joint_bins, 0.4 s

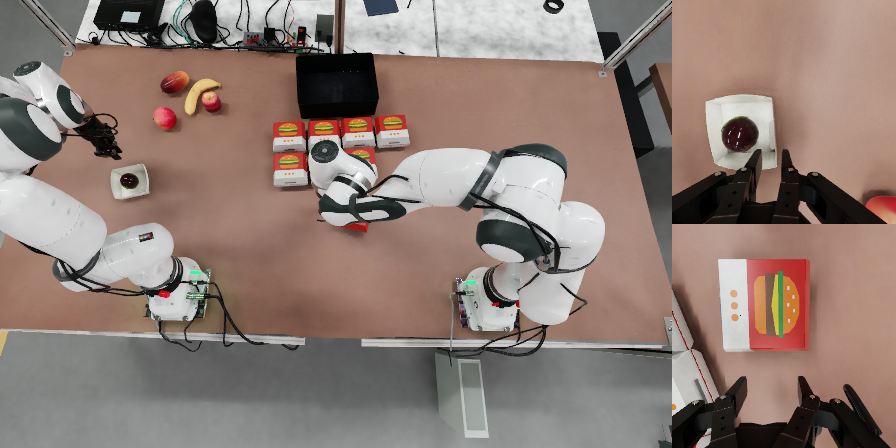R joints 73 25 -9 -114 4 138 164, 259 26 97, -1 -2 -100, -98 21 1, 60. L joints 24 9 7 -133 0 136 -72, 415 786 115, -12 -3 -99, 97 21 -12, 25. Camera -143 -2 1133, 30 0 -95, 3 -100 1

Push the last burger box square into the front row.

138 141 118 128 140 140 120 172 116 138 140 126 122 141 132 69
